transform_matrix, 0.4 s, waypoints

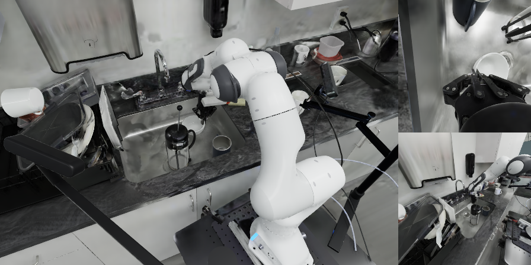R 628 -83 -84, -17 18 -97, 11 98 16, 7. Camera -167 375 863, 58 -32 -75, -48 -88 0
matrix: -0.979 0.114 -0.168 0.628 0.083 0.980 0.181 -0.083 0.185 0.164 -0.969 -0.084; gripper: 0.007

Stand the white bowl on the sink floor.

matrix: -0.979 0.140 -0.145 0.635 0.105 0.969 0.224 -0.076 0.172 0.204 -0.964 -0.100; gripper: 0.000
